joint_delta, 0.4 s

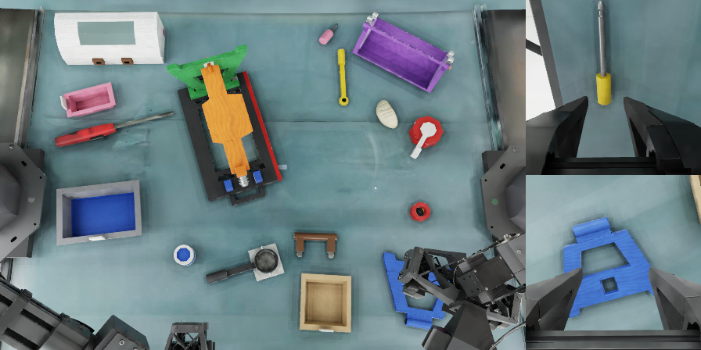R joints 31 -15 51 10 41 -43, -154 -243 82, -20 15 -97, 42 91 6, 57. L joints -37 25 3 3 58 142, -264 93 50, 1 -7 -100, 100 1 1, 31. Camera -155 2 783, 26 0 -97, 1 -100 0

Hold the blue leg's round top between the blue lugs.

R559571437462557504501 L500495497500499500501
